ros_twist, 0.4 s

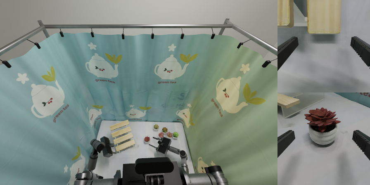R 385 -88 58, 52 76 -38, 82 -57 0, 79. L 326 288 64, 13 -35 -93, -94 -35 0, 73. Camera -73 70 1250, 70 -3 -72, -5 -100 0

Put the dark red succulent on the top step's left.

right_twist: {linear: {x: 0.012, y: 0.007, z: -0.059}, angular: {x: 0.00, y: 0.00, z: 0.00}}
right_gripper: {position: 0.078}
left_twist: {linear: {x: 0.001, y: 0.000, z: 0.000}, angular: {x: 0.00, y: 0.00, z: 0.01}}
left_gripper: {position: 0.072}
